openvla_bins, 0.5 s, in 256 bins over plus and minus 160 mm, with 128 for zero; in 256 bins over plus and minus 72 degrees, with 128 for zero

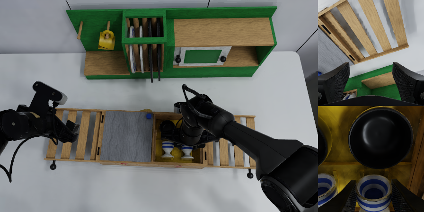R 87 122 764, -1 50 86, 100 3 -1, 38. L -257 41 665, 18 1 98, -88 -44 16, 70. Camera 799, 0 -35 -94

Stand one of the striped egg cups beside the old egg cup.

150 81 79 167 118 127 68 128 128 128 128 128 128 178
